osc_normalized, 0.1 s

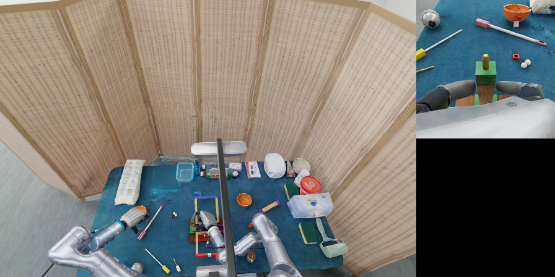R 365 87 107, -1 86 -50, 100 1 0, 26, tips -11 99 117, -23 128 134, -28 81 85, -45 83 78, -63 85 73. L 331 328 174, -19 -38 -90, 90 -43 0, 23, tips -5 93 118, 14 119 146, 16 84 79, 34 90 74, 51 88 66. Camera -97 30 1247, 69 -3 -72, -4 -100 0

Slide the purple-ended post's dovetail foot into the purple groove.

[0.007, -0.078, 0.060, 0.000, 0.000, 0.000, 0.39, 0.000, 0.000, 0.000, 0.000, 0.000, 0.000, 0.000, 0.000, 0.000, 0.000, 0.000, 0.000, 0.000, 0.000, 0.000, 0.000, 0.000, 0.000, 0.000, 0.000, 0.000, 0.44, 0.000, 0.000, 0.000, 0.000, 0.000, 0.000, 0.000, 0.000, 0.000, 0.000, 0.000, 0.000, 0.000, 0.000, 0.000]
